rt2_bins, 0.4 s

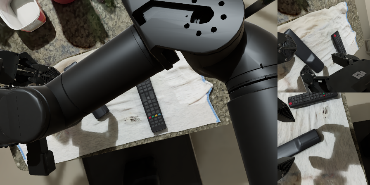R 240 63 74, -4 -32 -95, 13 94 -32, 76. L 316 112 65, -35 -67 -65, -89 46 0, 3. Camera 254 -94 717, -4 1 -100, -23 -97 0

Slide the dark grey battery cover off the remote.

0 127 137 127 126 129 128 78 127 128 128 128 129 128 250
